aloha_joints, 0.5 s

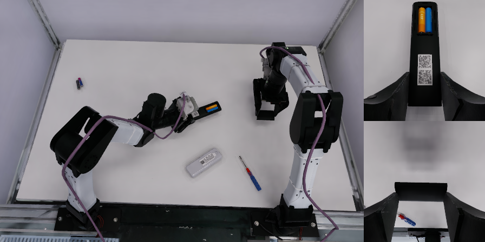R joints 3 122 104 -72 -2 4, 374 -278 70, -1 3 -100, -2 -100 -3, 62. L joints -35 108 46 39 24 21, 359 -9 53, 47 -81 -36, -88 -43 -19, 40. Camera -163 6 945, 49 1 -87, 2 -100 0
[-0.614, 1.892, 0.811, 0.687, 0.418, 0.359, 0.44, 0.057, 2.134, 1.807, -1.250, -0.031, 0.078, 0.67]

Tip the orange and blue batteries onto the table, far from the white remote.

[-0.543, 1.797, 0.780, 0.786, 0.320, 0.461, 0.27, 0.056, 2.146, 1.806, -1.252, -0.034, 0.080, 0.55]
